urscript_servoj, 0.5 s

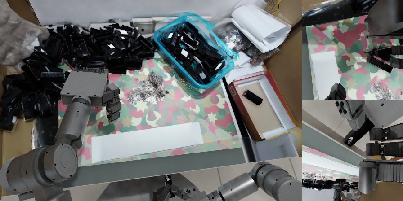R joints -101 86 -144 108 59 -63 56, 207 -32 -10, 60 19 -77, 10 -98 -16, 17, tips -60 -76 128, -63 -103 127, -35 -108 115, -6 -90 64. L joints -87 -122 -94 106 7 -42 -150, 491 156 76, -40 -18 -90, 84 33 -43, 122, tips -62 51 146, -93 189 127, -70 213 123, -11 105 34. Camera 276 105 655, 34 -17 -92, -12 -98 13
servoj([-1.7582, 1.4978, -2.5144, 1.8787, 1.0222, -1.0930, 0.9706]) # right
rq_move(220) # right
set_thumb([-0.060, -0.076, 0.128]) # right
set_index([-0.063, -0.103, 0.127]) # right
set_middle([-0.035, -0.108, 0.115]) # right
set_ring([-0.006, -0.090, 0.064]) # right
servoj([-1.5224, -2.1228, -1.6363, 1.8443, 0.1178, -0.7258, -2.6202]) # left
rq_move(14) # left
set_thumb([-0.062, 0.051, 0.146]) # left
set_index([-0.093, 0.189, 0.127]) # left
set_middle([-0.070, 0.213, 0.123]) # left
set_ring([-0.011, 0.105, 0.034]) # left

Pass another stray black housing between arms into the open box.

rq_move(222) # right
set_thumb([-0.059, -0.076, 0.128]) # right
set_index([-0.063, -0.102, 0.126]) # right
set_middle([-0.035, -0.107, 0.115]) # right
servoj([-1.5432, -1.9865, -1.6748, 1.9307, -0.1242, -0.9404, -2.4939]) # left
rq_move(10) # left
set_thumb([-0.062, 0.050, 0.146]) # left
set_middle([-0.071, 0.215, 0.121]) # left
set_ring([-0.011, 0.105, 0.033]) # left
